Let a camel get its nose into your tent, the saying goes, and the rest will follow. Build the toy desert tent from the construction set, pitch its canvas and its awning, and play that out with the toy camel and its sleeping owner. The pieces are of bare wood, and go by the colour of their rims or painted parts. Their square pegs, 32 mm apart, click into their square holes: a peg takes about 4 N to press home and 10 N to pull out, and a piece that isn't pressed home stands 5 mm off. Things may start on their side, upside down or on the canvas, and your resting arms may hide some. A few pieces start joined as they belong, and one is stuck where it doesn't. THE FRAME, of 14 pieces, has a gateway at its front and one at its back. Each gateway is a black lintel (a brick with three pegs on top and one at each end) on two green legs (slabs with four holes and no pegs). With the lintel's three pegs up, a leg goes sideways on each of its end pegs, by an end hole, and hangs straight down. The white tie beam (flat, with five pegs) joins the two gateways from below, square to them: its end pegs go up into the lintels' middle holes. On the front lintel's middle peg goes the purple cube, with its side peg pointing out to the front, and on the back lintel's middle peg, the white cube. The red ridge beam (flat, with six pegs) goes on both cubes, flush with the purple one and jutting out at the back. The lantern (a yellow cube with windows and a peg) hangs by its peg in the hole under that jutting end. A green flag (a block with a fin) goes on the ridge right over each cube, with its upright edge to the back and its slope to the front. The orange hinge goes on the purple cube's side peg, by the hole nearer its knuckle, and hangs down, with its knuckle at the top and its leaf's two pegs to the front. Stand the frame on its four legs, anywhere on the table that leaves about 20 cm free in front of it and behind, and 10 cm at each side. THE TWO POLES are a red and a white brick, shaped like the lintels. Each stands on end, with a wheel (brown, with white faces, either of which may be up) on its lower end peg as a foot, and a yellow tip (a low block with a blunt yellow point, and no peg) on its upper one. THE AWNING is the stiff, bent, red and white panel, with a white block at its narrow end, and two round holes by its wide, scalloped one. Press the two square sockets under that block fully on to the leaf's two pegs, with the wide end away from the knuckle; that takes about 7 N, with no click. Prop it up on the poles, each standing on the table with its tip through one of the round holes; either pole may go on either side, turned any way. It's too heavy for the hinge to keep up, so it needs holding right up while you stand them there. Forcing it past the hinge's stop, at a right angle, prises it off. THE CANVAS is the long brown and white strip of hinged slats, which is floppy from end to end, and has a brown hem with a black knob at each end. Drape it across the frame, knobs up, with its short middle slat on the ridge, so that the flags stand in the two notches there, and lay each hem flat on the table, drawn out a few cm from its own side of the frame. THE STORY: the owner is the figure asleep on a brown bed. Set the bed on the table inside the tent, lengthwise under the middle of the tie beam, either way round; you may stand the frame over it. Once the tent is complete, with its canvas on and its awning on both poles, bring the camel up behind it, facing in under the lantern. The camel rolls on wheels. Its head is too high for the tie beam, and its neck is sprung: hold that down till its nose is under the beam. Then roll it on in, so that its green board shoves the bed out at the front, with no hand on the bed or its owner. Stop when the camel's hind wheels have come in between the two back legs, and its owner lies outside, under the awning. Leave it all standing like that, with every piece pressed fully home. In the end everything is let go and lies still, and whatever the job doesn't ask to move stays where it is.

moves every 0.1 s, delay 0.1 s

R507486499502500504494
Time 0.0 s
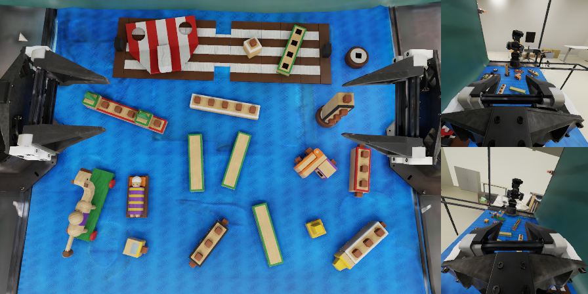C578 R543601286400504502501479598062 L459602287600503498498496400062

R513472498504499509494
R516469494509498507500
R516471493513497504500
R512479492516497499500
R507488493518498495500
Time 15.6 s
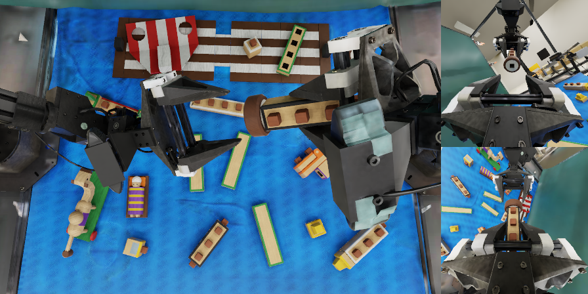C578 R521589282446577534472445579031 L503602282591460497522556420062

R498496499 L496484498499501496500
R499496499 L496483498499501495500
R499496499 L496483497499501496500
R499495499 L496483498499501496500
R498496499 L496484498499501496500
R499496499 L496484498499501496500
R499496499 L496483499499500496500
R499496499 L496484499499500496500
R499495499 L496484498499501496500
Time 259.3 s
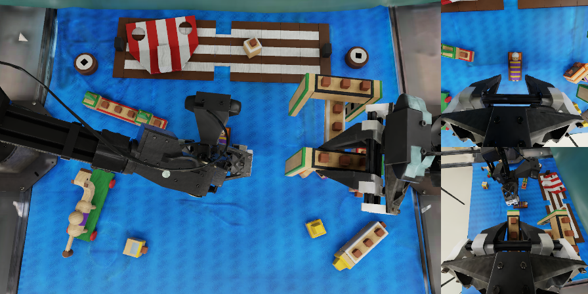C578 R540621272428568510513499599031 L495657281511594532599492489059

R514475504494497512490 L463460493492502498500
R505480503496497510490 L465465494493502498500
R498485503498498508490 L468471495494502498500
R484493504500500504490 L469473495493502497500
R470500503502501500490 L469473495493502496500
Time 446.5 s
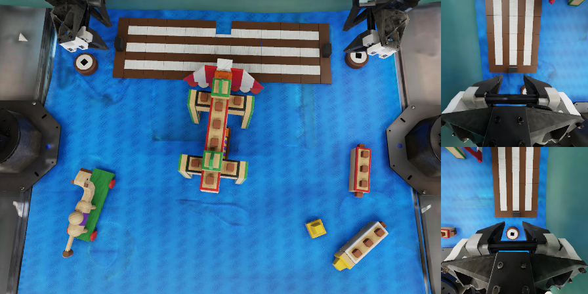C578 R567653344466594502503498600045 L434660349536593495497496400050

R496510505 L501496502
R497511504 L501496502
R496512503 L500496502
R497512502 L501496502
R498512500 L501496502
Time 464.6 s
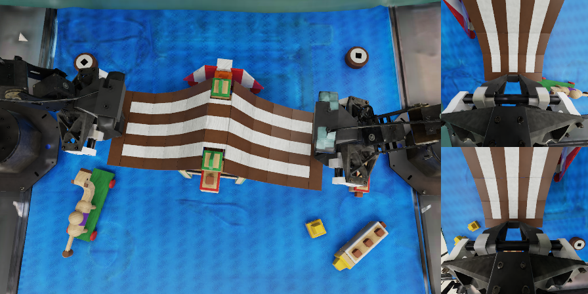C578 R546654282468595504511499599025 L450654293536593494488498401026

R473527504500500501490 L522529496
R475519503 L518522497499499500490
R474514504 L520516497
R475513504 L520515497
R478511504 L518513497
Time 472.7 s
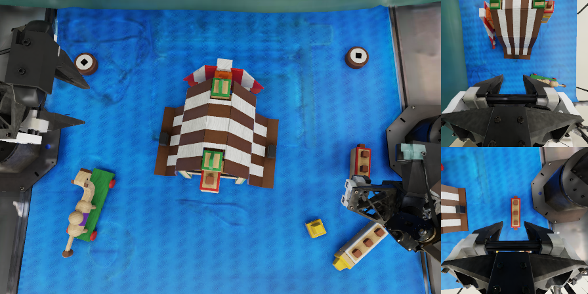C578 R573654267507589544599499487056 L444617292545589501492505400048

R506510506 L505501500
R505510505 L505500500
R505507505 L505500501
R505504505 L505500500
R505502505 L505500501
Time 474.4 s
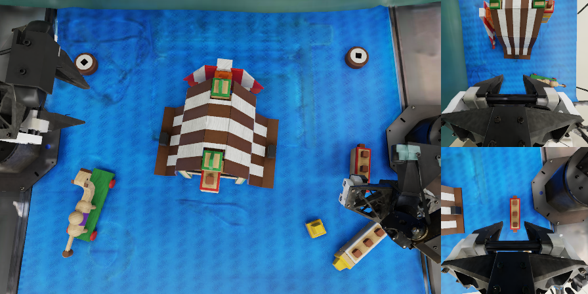C578 R574657268507589545599499486056 L444617292545589501492505400048

R504501503 L505500500
R504501503 L505500500
R504501503 L505499501
R503500502 L505500500
R502500501 L505499501
L505500500
L505500501
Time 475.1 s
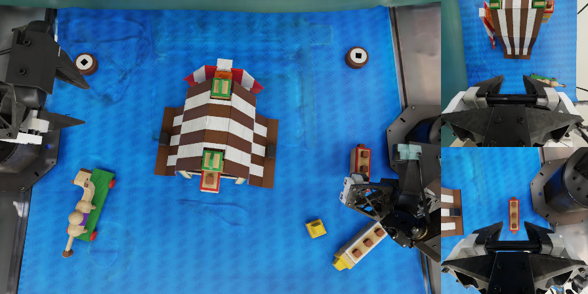C578 R575658268508588546599499486056 L444617292545589501492505400048

R501508504 L505500500
R502514508 L505500500
R502514509 L505500500
R501513508 L505500501
R500511508 L505500501
R501510507 L504499500
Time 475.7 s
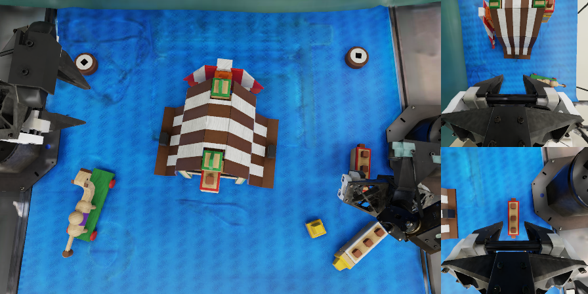C578 R575663271507588547599499487056 L445618292544590501492505400048

R500509507 L504497501
R500506505 L504498500
R500506505 L504498501
R501507506 L504498501
R501508506 L504498501
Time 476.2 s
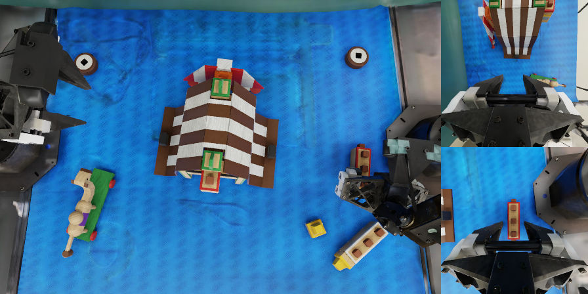C578 R575666273507588547599499487056 L445618292544590501492505400048

R500505504 L504498500
R501502503 L504498500
R500501502 L504497500
R500500502 L503496500
R500500502 L503497500
R500500502 L503497500
R500500502 L503497500
R500500502 L503497500
L503497500
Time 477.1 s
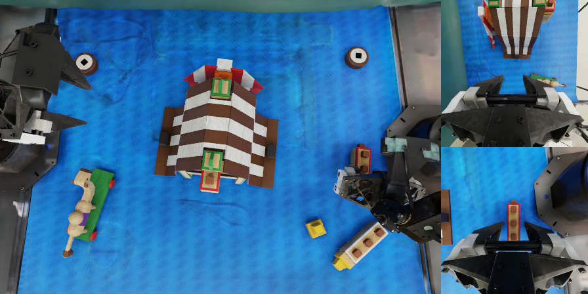C578 R576667274507588547599499487056 L445618292543590501492505400048

L503497500
L502498500
hold
hold
hold
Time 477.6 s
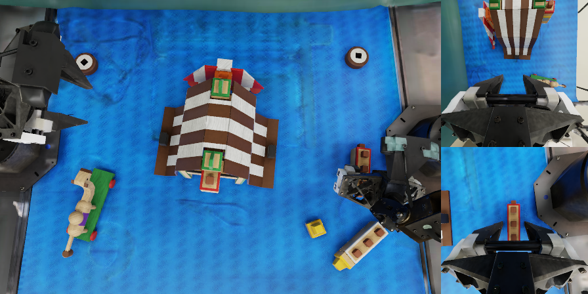C578 R576667274508588547599499486056 L445617292544590501492505400048

hold
R500500500500500500460
R499500500500499500460
R500500501500500500460
R500500500500500500470
R500500500500500500470
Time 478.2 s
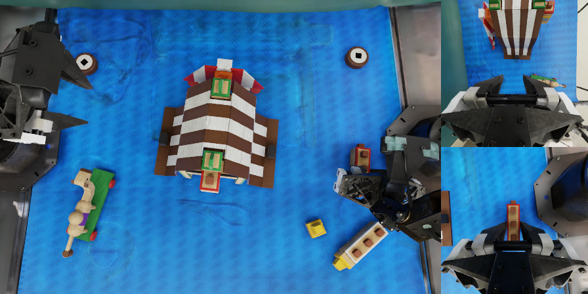C578 R576667274508588547599499486031 L445617292544590501492505400048

R500500500500500500470
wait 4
R498488498499500501490
R495475495498500503490
R497470498499499501490
R496471499499497499490
R499481508501494492490
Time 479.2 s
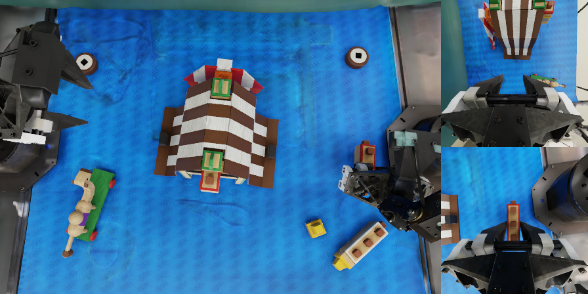C578 R576659275507588547599499487031 L446617292544590501492505400048

R502489515503492486490
R500492518502490484490
R496492517500490483490
R496492518499490483490
R497493520499491482490
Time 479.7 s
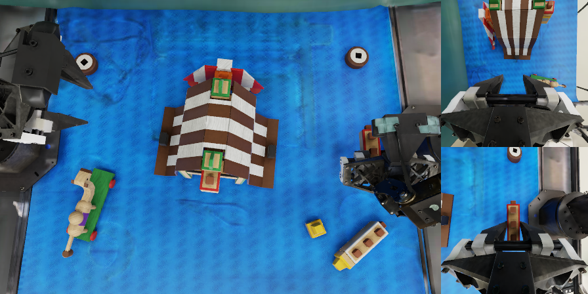C578 R577656283521584550597474502031 L446617292544590501492505400048

R497494521498492482490
R497493521497492482490
R497493521496493482490
R497493521495494481490
R497494521494495481490
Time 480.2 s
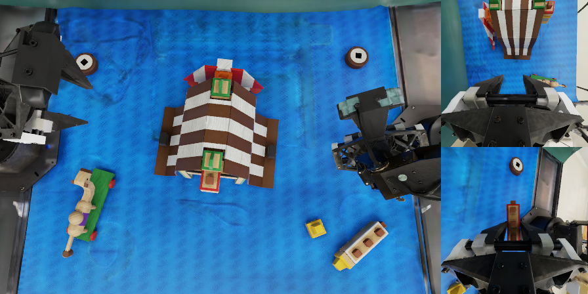C578 R578653293540577549583447517031 L446617292544590501492505400048

R497494521492495482490
R497494521491495483490
R497494522490496483490
R497493521489497484490
R497493522488497485490
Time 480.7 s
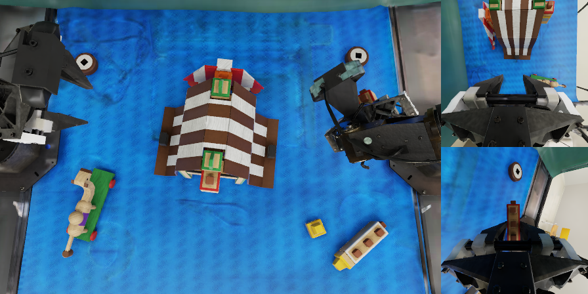C578 R578651303558570541562429532031 L446617292544590501492505400048

R496494522487497486490
R497494522486497486490
R496494522485498488490
R497493522485498488490
R497494522484497489490
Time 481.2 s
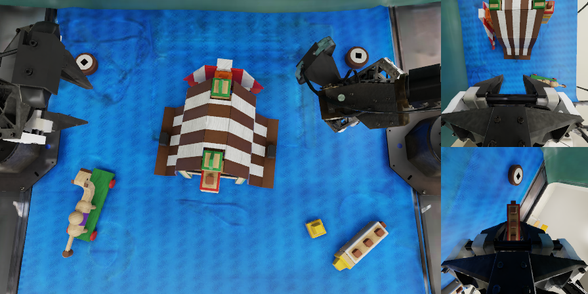C578 R579649313572563528544427553031 L446617292544590501492505400048

R497494522484497490490
R496494523483497492490
R496493523482498492490
R496493523482497493490
R497493523482497494490
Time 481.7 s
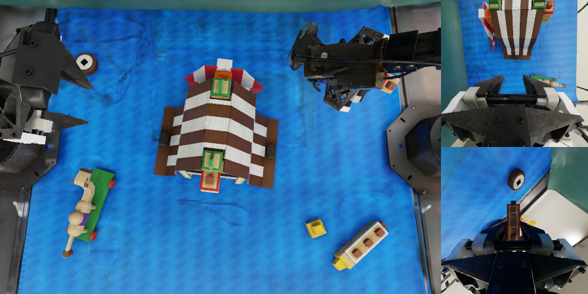C578 R580648322581557514530440574031 L446617292544590501492505400048

R497493523481497495490
R496493523481497496490
R496493523481496497490
R496493523481496498490
R497493523481496499490
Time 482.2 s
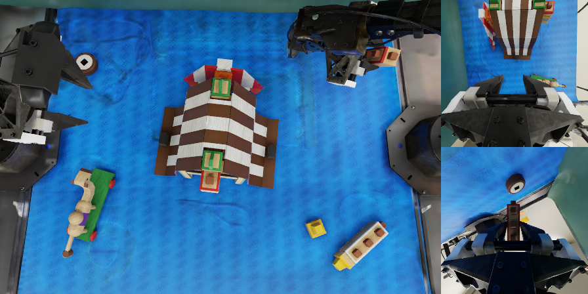C578 R580646332585553501521465591031 L446617292544590501492505400048

R497493524481496500490
R498494522481496500490
R498495521481496501490
R497496514489497501490
R497501510494498501490
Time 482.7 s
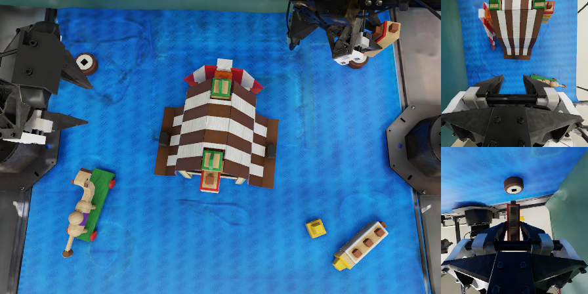C578 R581645340586551490515493599031 L446617292544590501492505400048

R496505507495498502490
R496506505496498502490
R496506504
R496505503
R495506502
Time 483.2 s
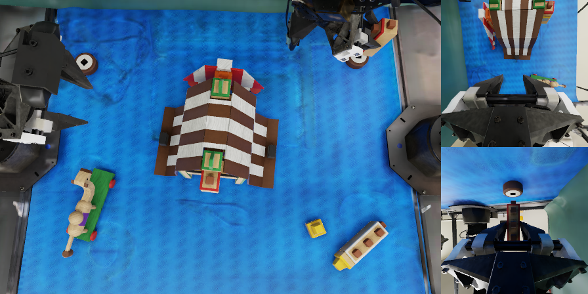C578 R581648342586550489514497599031 L446617292544590501492505400048

R495506502
R496506501
R496504501
R496501501
R497499501
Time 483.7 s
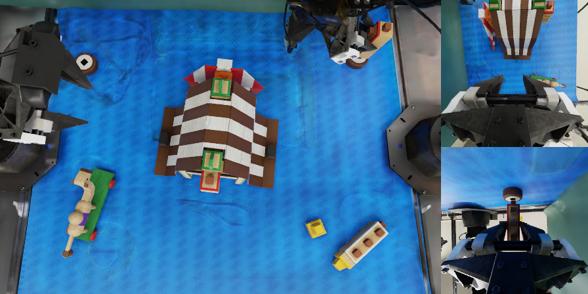C578 R581651342586550490513498599031 L446617292544590501492505400048

R497499501
R497498500
R496498500
R497498500
R497498500
R497498500
R496498500
R497498500
R497498501
R497498501
R497498501
R497498501
R497498501
R497498501
R497498501
R497498500
R497498500
R498499500
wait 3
R500502500499500499490
R501505500
R501505499499500498490
R501507499498500497490
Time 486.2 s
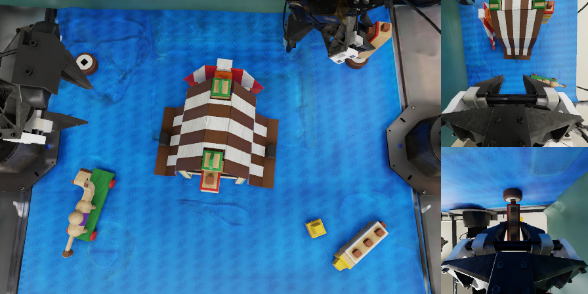C578 R580651342586551489514498599031 L446617292544590501492505400048

R502508499498500497490
R501507499498500498490
R502507499
R501505499
R501504499
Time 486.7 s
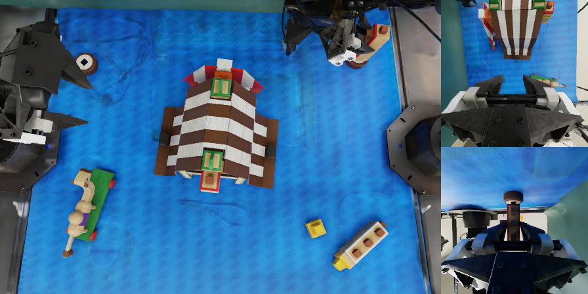C578 R581653342587549488514500599031 L446617292544590501492505400048

R501503499
R501503499
R501503499
R501502499
R501502500
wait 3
R500504499
R500506500
R499508500
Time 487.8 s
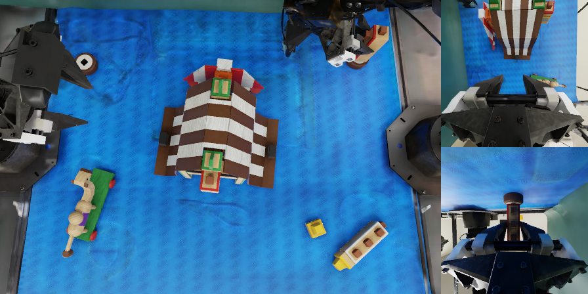C578 R581654342587548488514500599031 L446617292544590501492505400048

R499510500500499501490
R498510500499499502490
R498511500
R498511500
R498510500
R499511500
R498510500
R499504500
R501499499500500500490
R501499500
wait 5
R501499499499500500529
R501499499500500500529
R501499500500500500524
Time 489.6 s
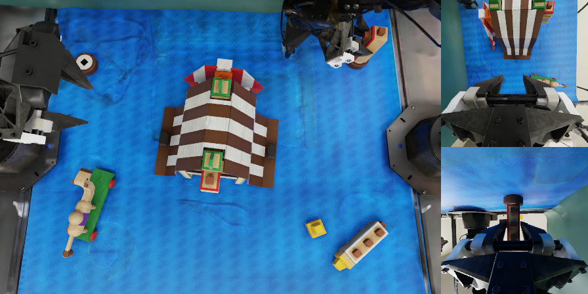C578 R581655342587548489513500599053 L446617292544590501492505400048

R500499500500500500506
hold
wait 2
R489492502
R477485505
R470475506503500504500
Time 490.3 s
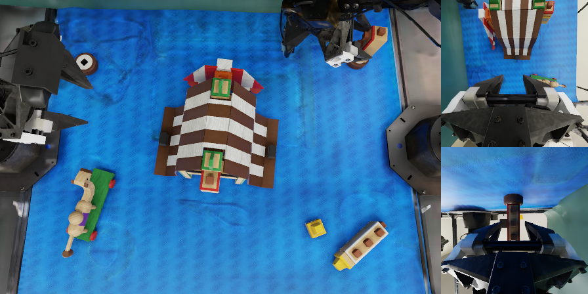C578 R579652343587547488514500599058 L446617292544590501492505400048

R468467504505499507500
R473460500508498512500
R478453497511497517500
R483453492512496519500
R485456488512495520500
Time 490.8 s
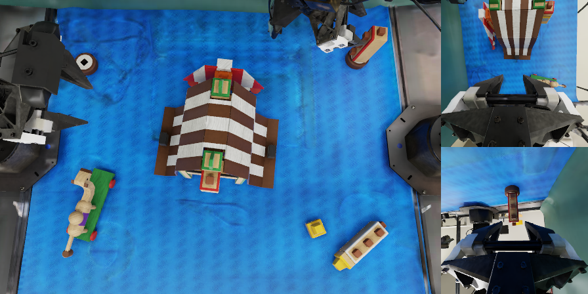C578 R569637342579562495513492599058 L446617292544590501492505400048

R484462484511494520500
R483466480510493520500
R483470477510492520500
R482473475509492521500
R481476472507491521500
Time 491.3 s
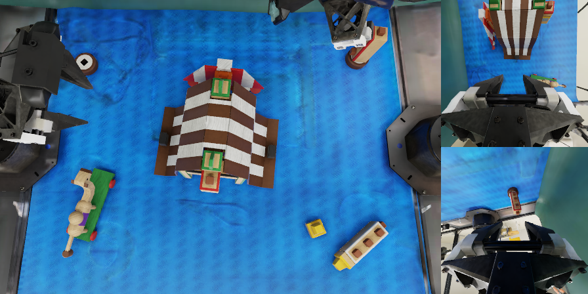C578 R563624335559580511508481598058 L446617292544590501492505400048

R480478470506491521500
R479481467505491521500
R479483465504490521500
R486489476503493514500
R486491475501493513500
